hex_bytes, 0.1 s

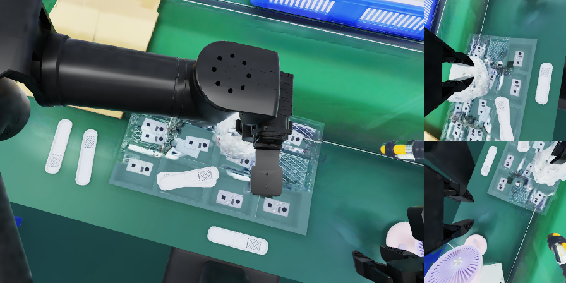R 323 558 -78, -2 98 17, 99 0 13, 49. L 114 568 174, 11 99 12, -99 10 8, 28. Camera 692, 1 96 27, 100 -1 0

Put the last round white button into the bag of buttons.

8008008008008008007AC7E77E9717800800800B27
